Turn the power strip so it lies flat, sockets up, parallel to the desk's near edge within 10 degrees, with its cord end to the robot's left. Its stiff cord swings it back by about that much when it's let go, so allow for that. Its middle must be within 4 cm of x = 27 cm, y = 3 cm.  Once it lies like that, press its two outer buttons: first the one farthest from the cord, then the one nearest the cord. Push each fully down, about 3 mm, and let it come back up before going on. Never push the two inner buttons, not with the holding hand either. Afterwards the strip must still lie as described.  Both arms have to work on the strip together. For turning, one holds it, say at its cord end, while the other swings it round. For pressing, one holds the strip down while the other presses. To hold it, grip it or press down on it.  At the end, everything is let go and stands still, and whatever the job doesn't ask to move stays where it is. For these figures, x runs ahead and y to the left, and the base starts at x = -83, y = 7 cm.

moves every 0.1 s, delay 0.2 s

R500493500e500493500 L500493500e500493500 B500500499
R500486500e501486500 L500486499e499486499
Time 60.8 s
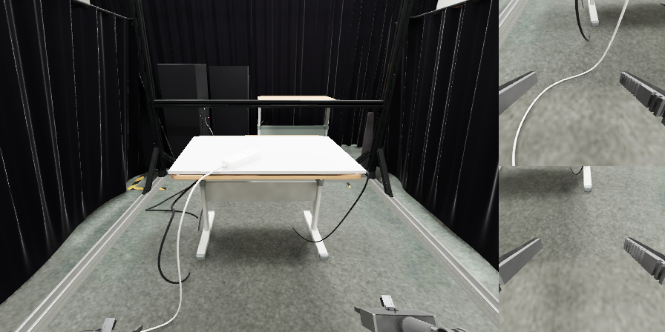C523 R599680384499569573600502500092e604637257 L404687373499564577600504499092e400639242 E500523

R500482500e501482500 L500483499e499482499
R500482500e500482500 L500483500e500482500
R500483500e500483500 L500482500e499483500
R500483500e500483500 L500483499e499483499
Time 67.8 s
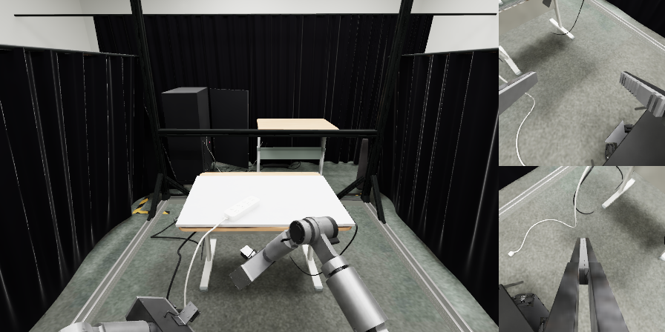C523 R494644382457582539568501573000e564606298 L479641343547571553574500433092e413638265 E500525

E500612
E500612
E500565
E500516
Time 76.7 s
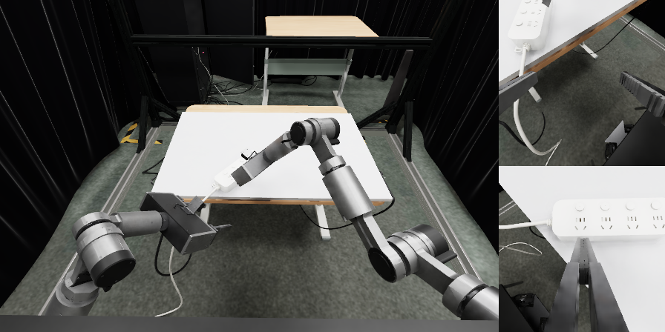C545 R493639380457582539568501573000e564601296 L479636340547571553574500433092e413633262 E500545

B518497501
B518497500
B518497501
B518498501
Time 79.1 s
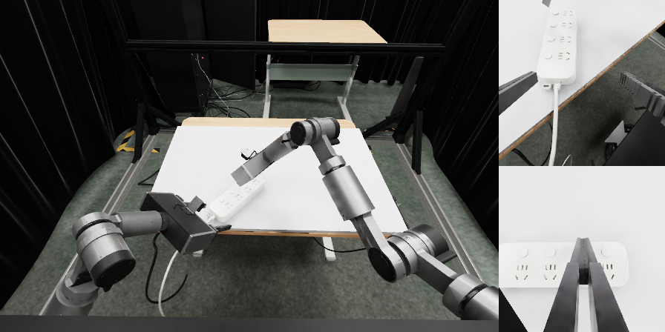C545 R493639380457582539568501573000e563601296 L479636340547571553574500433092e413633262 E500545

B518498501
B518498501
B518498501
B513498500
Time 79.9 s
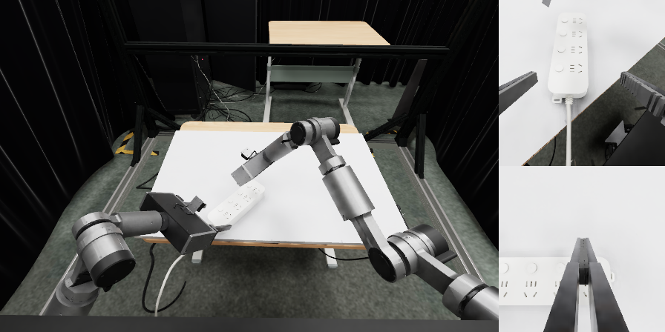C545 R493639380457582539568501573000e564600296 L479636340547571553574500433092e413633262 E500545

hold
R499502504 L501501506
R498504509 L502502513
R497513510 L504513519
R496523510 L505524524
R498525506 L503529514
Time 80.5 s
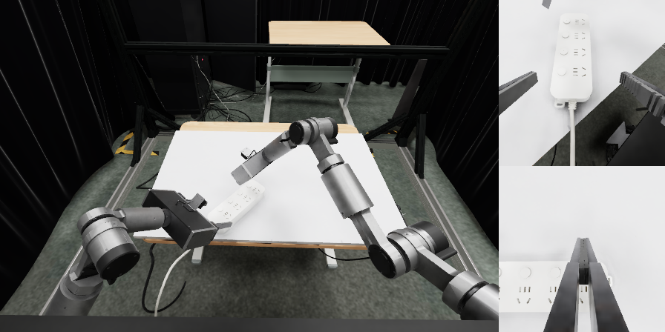C545 R493641383457582539568500573000e563599297 L480638344547571553574500433092e413632263 E500545

R499524501 L500530503
R500517500 L499523500
R500510500e494500496 L500514500
R500504500e494499497 L500506500
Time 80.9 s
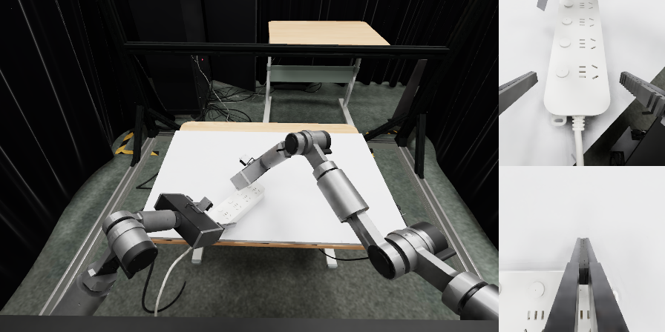C545 R492650385457582539568501573000e563600296 L481650349548571552574500433092e411633260 E500545

hold
hold
hold
hold
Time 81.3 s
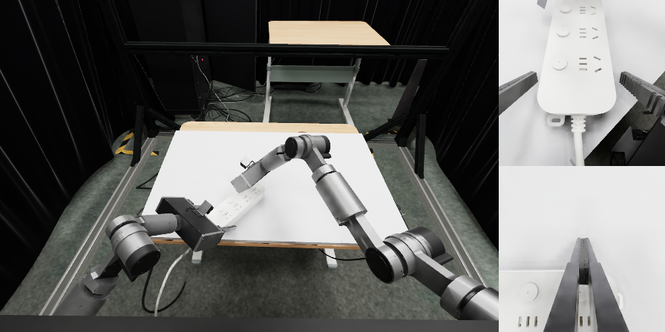C545 R492652385457582539568501573000e562600295 L481652349548571552574500433092e410634259 E500545

R501500499 L500499500500501500460
R502500498 L500499500500501500460
R503500497 L500500500500500500468
R504500496 L500500500500500500482
R505500495 L500500499500500500484
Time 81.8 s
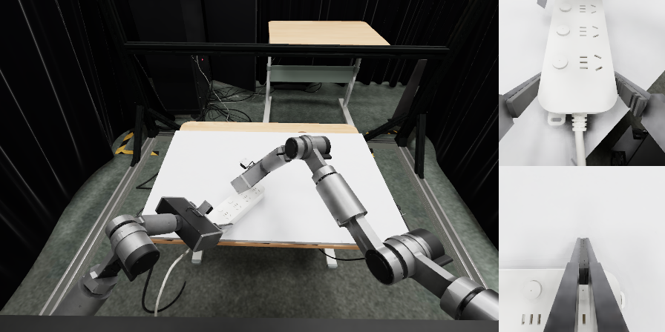C545 R492652384457581539568501573000e562601294 L481652349548571552574500432067e409634259 E500545

R505500495 L500499500500500500484
R507500495499500499500 L501499501500501500484
R510500495 L501498501500503500490
R512499496499500498500 L502497502500506500490
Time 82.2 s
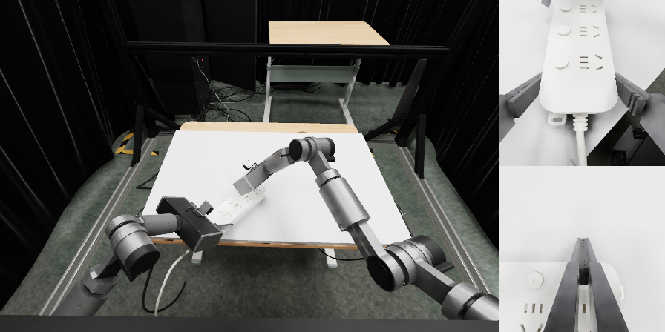C545 R494652382457581539568501574000e563604293 L481652348548571552573500431067e409634260 E500545

R515500496498500498500e500502497 L503498504499509500490
R519500495497500498500e501503497 L505498505500512500490
R521500494497500497500 L506497506500514499490
R521500493497500496500 L505497506500515499490
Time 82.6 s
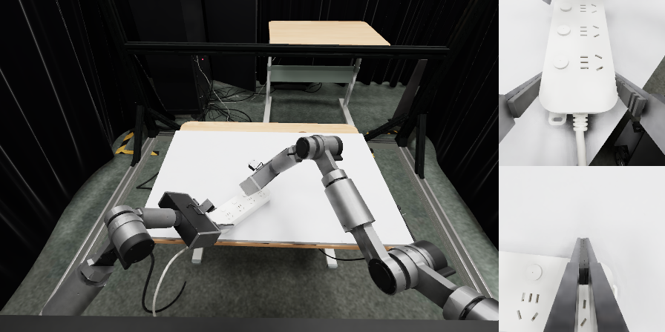C545 R500651380459583537568501574000e564605292 L483652349554571545564500423066e405631265 E500545

R522500491497500496500 L506497506500515500490
R521500490497500497500 L506498506500515500490
R519500490497500497500 L506497506500515500490
R518500489497500497500 L506498506500515500490
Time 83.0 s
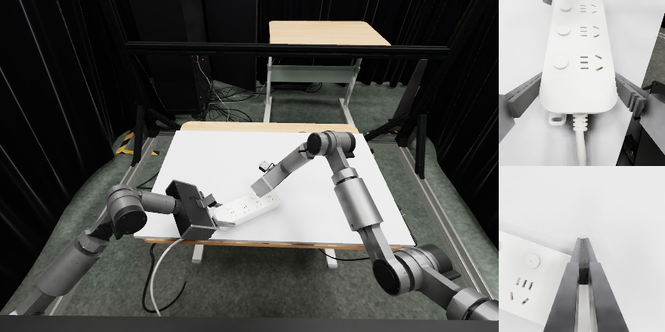C545 R509651377463587533568501574000e567607292 L485652351563571531544500410066e399626276 E500545

R518501488497500497500 L506498507500516500490
R517501487497500496500 L506498506500516500490
R516501487497500496500 L506498506500515499490
R514501486497500497500 L506499507500515499490
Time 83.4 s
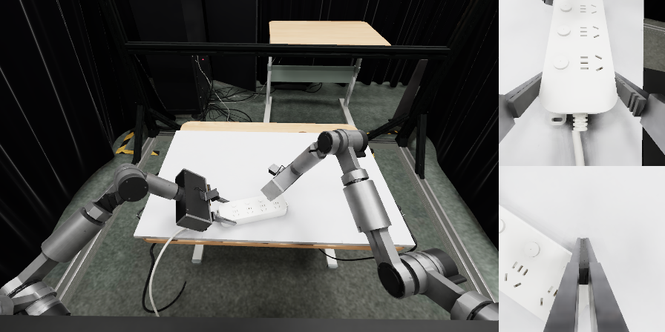C545 R518651371468590529568500574000e570609291 L488652353569571512517499402067e397617289 E500545

R512502486497500497500 L506499506500515500490
R510502488497500497500 L505499505500512500490
R508502489497500498500 L504500505500510500490
R505502492 L503500504500507500490
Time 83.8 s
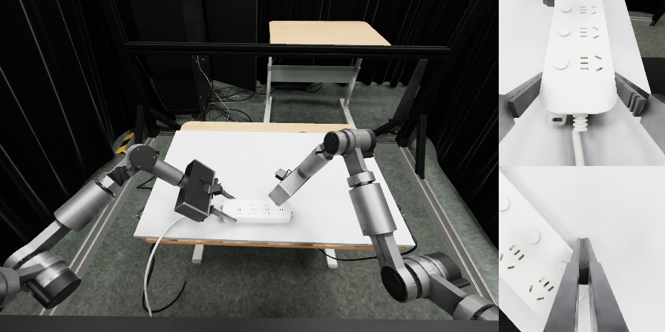C545 R523652366472593525567500574000e571611290 L491652355571571496495500400066e400608298 E500545

R503501496499500499500 L502500502500504500490
R501497501
R500493505e495493504
R500480503
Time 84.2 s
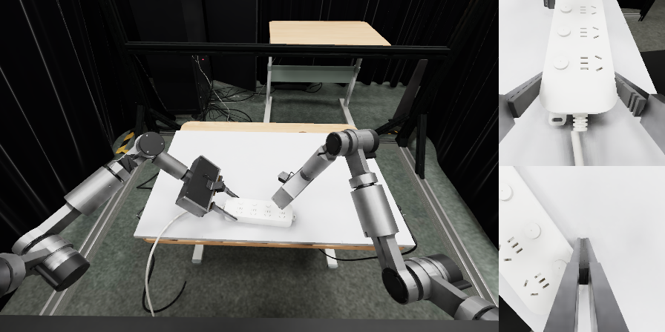C545 R525652364474594523567501574000e571610291 L492652356570571491487500401067e404604302 E500545

R498469500
R495479490
R493493479
R496505485
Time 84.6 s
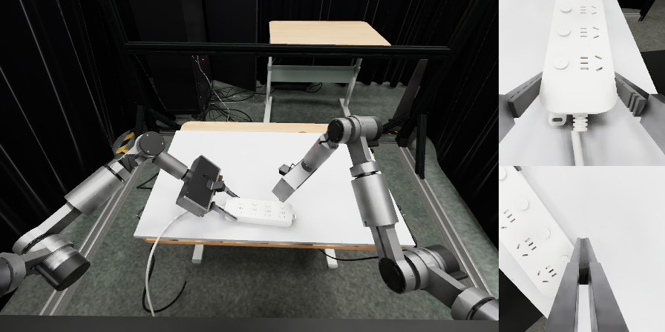C545 R525644364474594523567501574000e570608292 L492652356570571491488500401067e404604302 E500545

R499510495
R500506498
hold
hold
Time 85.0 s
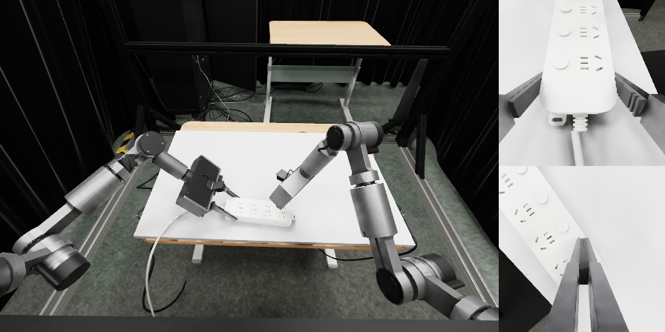C545 R523646359474594522567501574000e568610289 L492652356570571491488500401067e404604302 E500545

hold
R502503498
R503506497
R502505498
R501503500
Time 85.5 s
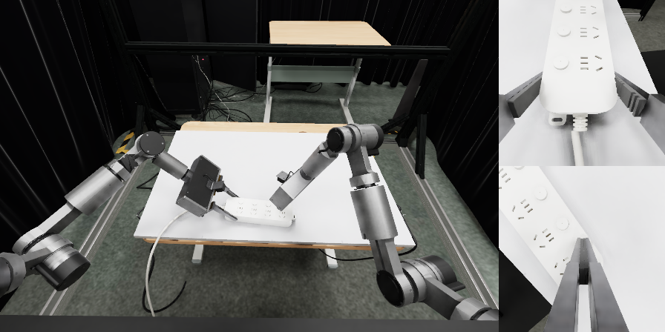C545 R523646358474594522568501574000e569611289 L492652356570571491488500401067e404604302 E500545

R500503500
R500503500
hold
hold
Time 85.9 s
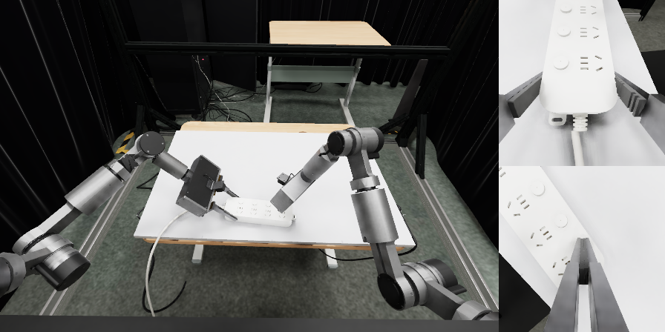C545 R524648358474594523568501574000e569612288 L492652356570571491488500401067e404604302 E500545

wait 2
R500494500
R499488500
R483483501
R468480504
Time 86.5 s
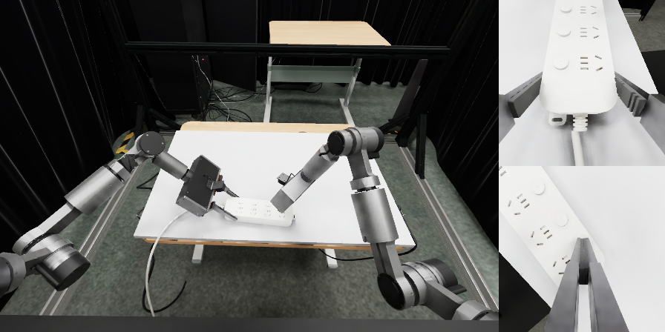C545 R524647358474594522567501574000e568611288 L492652356570571491488500401067e404604302 E500545

R452487506
R442495507
R446503506
R453509506
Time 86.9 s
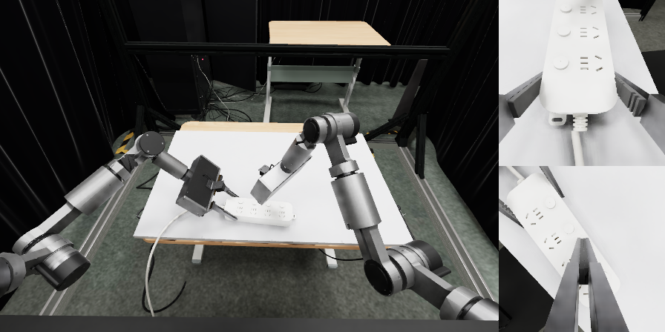C545 R508642360474594522568501573000e560603292 L492652356570571491488500401067e404604302 E500545

R474513502
R494515500
R500511500
R500505500
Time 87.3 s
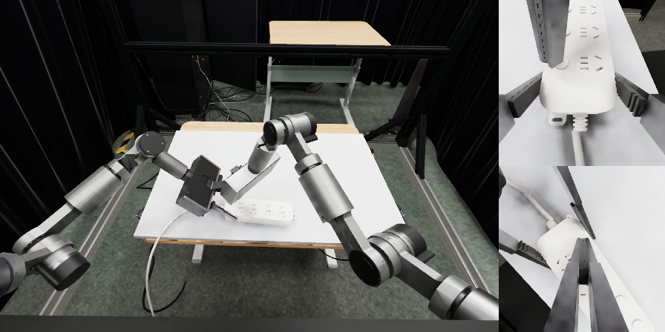C545 R492646362474594522567501574000e552596292 L492652356570571491488500401067e404604302 E500545

R500503500
R500503500
Re496500496
Re496500496
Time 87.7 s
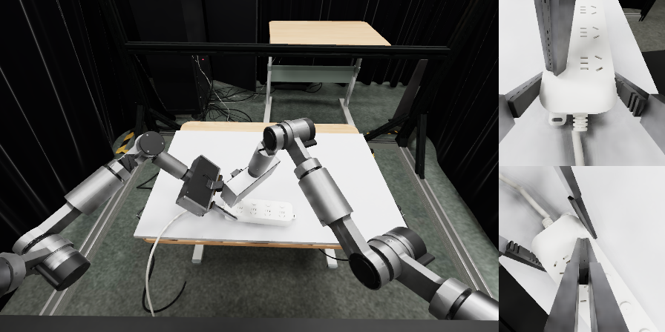C545 R492648362474594523567501574000e552597292 L491652357570571491488500401067e404604302 E500545

hold
hold
hold
R500496500
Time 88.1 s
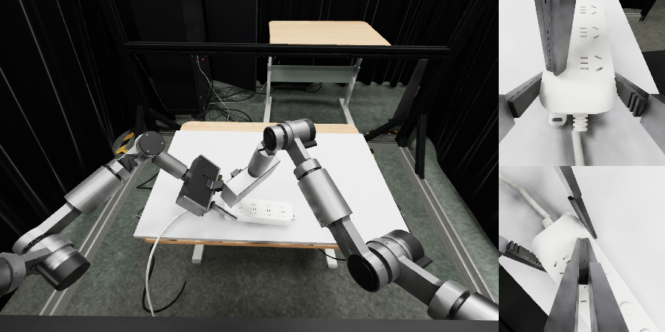C545 R492648362474594523567501574000e552596291 L491652357570571492488500401067e404604302 E500545

R500492500
R502482500
R504474500
R514474499
R524476497
R530482498 L500500500500500500526
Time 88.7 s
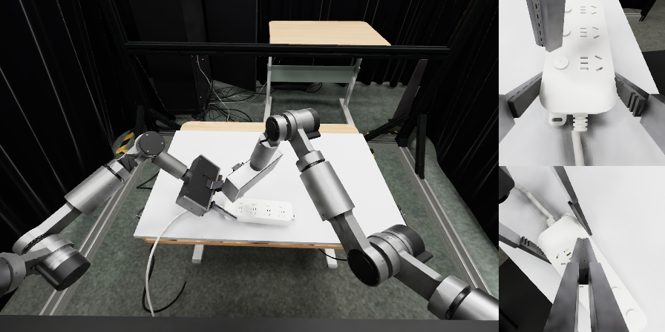C545 R494640362474594522567501574000e552595292 L491652357570571492488500401067e404604302 E500545

R533488497 L500500500500500500526
R534490496 L500499500500499500519
R534491496 L500499500500500500506
R534492496e510509499
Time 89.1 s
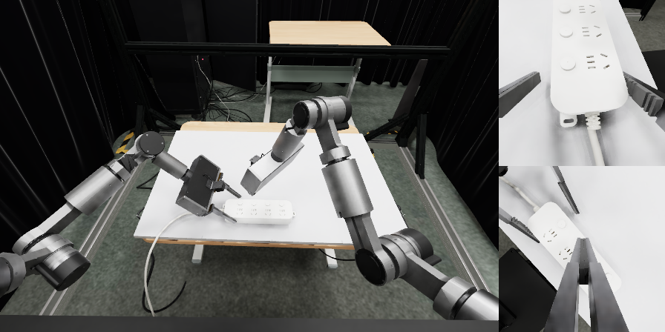C545 R509632360474594523567501574000e557599293 L492652357570571492488500401091e404604302 E500545

R535492496e510508499
R532493496 L498495501
R529493497 L496489501
R519495498 L490478500
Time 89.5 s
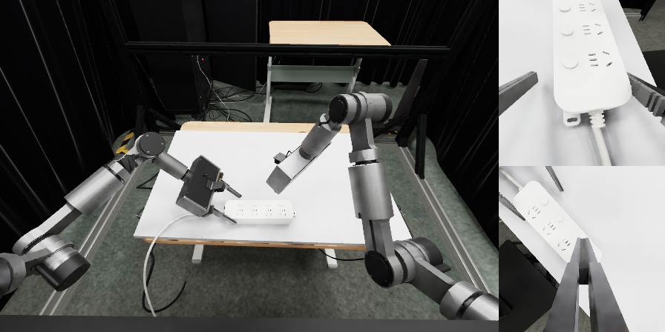C545 R524629358474594523567501574000e563602294 L491652357570571491488500401091e403604302 E500545

R512497499 L485469501
R505499499 L481467502
L478468501
L483479501
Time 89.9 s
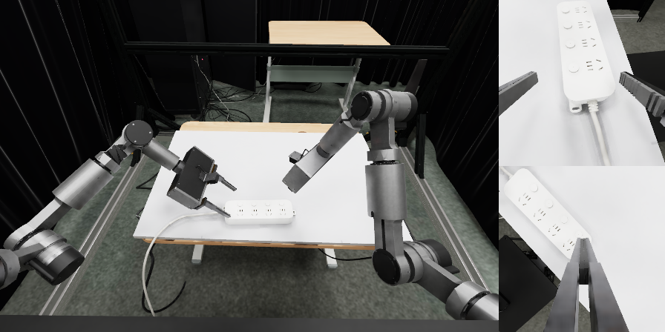C545 R530627358474594523568501574000e566603295 L485640357570571491488500401091e399601303 E500545

L490488501
L495495500
hold
hold
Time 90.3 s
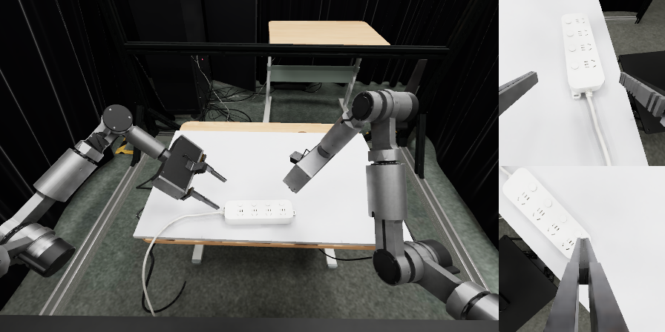C545 R530627358474594523568501574000e566603295 L481634357570571492488500401091e396599304 E500545

hold
hold
hold
hold
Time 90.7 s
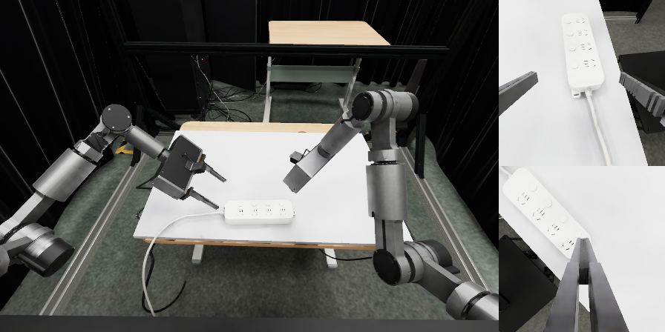C545 R530627358474594523568501574000e566603295 L480634357570571492488500401091e395599304 E500545

hold
hold
hold
hold
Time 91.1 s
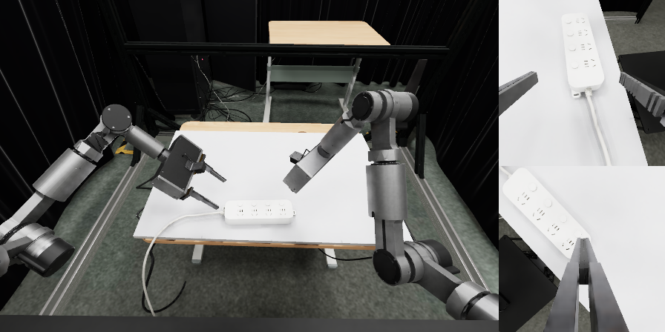C545 R530627358474594523568501574000e566603295 L480634357570571492488500401091e395599304 E500545

hold
hold
hold
hold
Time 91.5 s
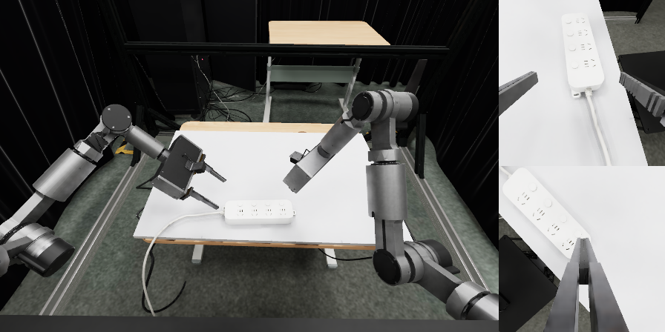C545 R530627358474594523568501574000e566603295 L480634357570571492488500401091e395599304 E500545

done
